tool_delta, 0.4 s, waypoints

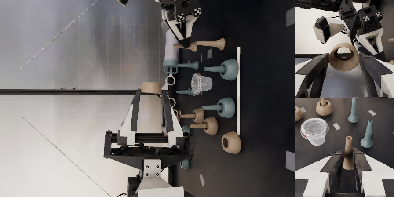R -437 142 118, -46 35 -81, -87 0 49, 10. L -342 53 -1, -1 4 100, 0 100 -4, 37. Camera 198, -99 14 -2, 14 99 0

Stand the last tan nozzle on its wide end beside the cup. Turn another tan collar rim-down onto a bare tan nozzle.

R496503498499500500490 L502495503502500499489
